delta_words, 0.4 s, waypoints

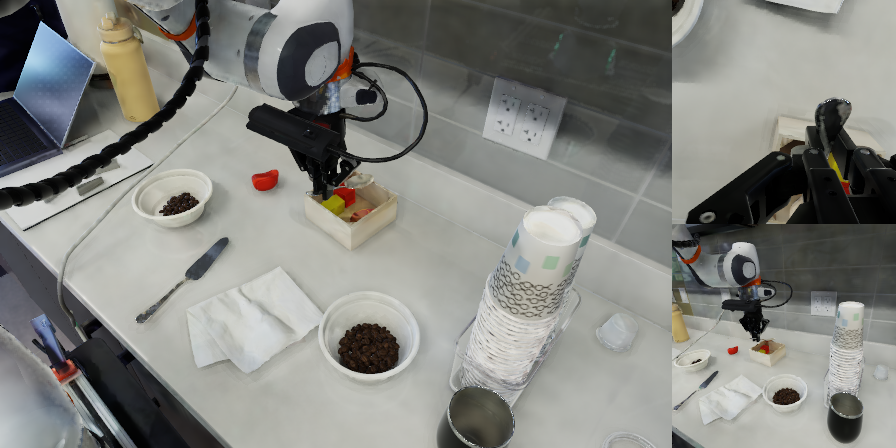R -21 532 642, 1 100 1, -81 0 59, 15. Camera 695, 0 69 72, 100 0 0

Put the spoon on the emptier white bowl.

R left 156 down 18 away 11 tipaway 6 ccw 27 tipright 1 close 15
